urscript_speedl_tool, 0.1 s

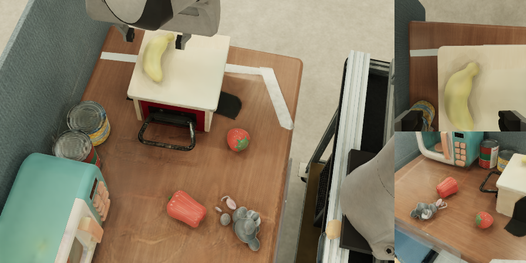R -68 635 483, -3 99 -13, 99 1 -17, 70. Camera 796, 0 89 45, 100 0 0

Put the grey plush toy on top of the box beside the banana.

speedl(in_tool([-0.211, 0.106, 0.033, -0.16, -0.12, -0.92]), a=5)
rq_move(21)
